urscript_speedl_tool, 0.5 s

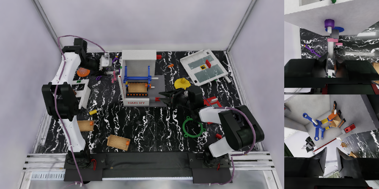R 94 831 492, -71 37 60, 2 86 -51, 30. L -209 780 612, 70 69 17, -1 25 -97, 17. Camera 959, -1 86 52, 100 1 0

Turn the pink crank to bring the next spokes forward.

speedl(in_tool([0.000, 0.000, 0.000, 0.00, 0.00, 0.00]), a=5) # right
rq_move(162) # right
speedl(in_tool([-0.001, 0.024, 0.001, 0.00, 0.00, 0.00]), a=5) # left
rq_move(255) # left
